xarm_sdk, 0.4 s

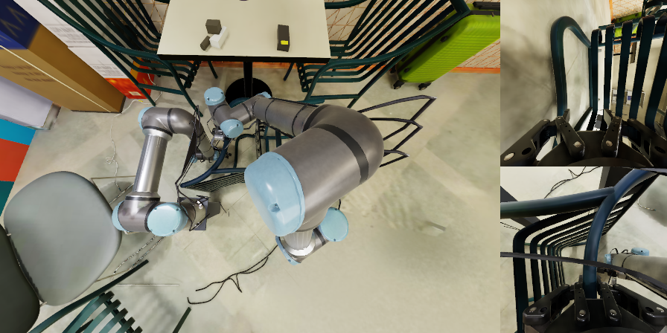R 409 140 498, -13 0 -99, 9 100 -1, 30. L 428 184 122, -20 -89 -42, -3 -42 91, 75. Camera 76 -3 1250, 23 1 -97, 2 -100 -1
right.set_servo_cartesian([409.2, 140.5, 497.8, -179.3, -7.3, 174.6])
right.set_gripper_position(295)
left.set_servo_cartesian([428.1, 184.1, 122.0, 114.7, 3.5, -11.1])
left.set_gripper_position(728)

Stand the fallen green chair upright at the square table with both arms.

right.set_servo_cartesian([410.5, 135.1, 505.6, -179.4, -7.2, 174.5])
right.set_gripper_position(1)
left.set_servo_cartesian([428.2, 184.1, 122.1, 114.7, 3.5, -11.0])
left.set_gripper_position(725)
